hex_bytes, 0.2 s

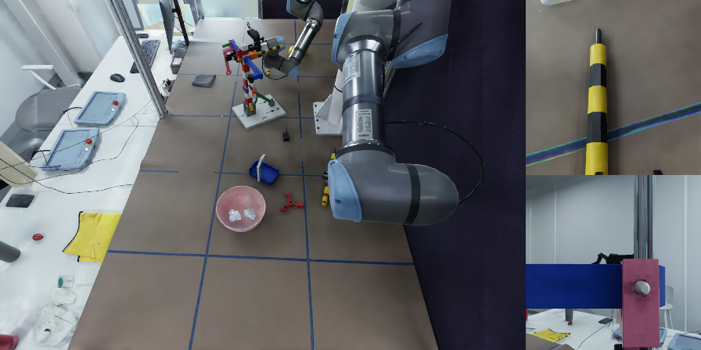R -191 735 1257, -89 -1 -45, -45 -1 89, 18. L 315 968 652, 15 87 48, 95 0 -30, 44. Camera 1016, -1 82 58, 100 2 0

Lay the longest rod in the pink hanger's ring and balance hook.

800800800800800800CC07F580280D8008008007E9
